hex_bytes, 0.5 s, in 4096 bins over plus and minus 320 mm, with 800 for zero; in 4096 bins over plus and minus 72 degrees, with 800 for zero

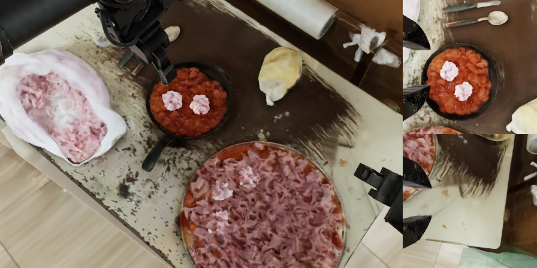R 345 775 218, 10 88 46, 90 11 -43, 41. L -92 724 434, 8 99 8, 71 0 -70, 53. Camera 913, 0 93 37, 100 0 0

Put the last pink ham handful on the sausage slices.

done
